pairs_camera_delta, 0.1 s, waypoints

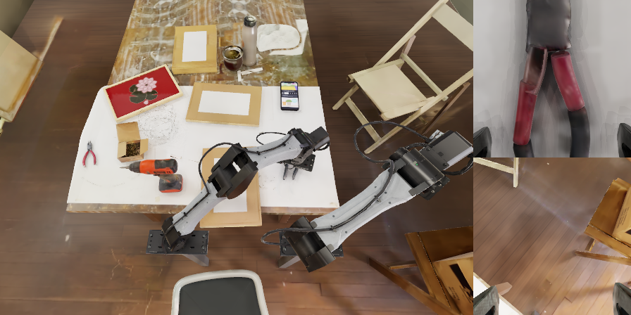R 466 41 677, 56 6 83, 62 63 -47, 78. L 225 18 1010, 10 22 97, 95 26 -16, 87. Camera 933, -2 -46 -89

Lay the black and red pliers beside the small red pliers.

R: position x=-1 y=+0 z=-1 rotation rx=+0.3 ry=+0.3 rz=-0.2 grip=+1 | L: position x=-4 y=+11 z=+16 rotation rx=-0.7 ry=-1.0 rz=+0.3 grip=-1
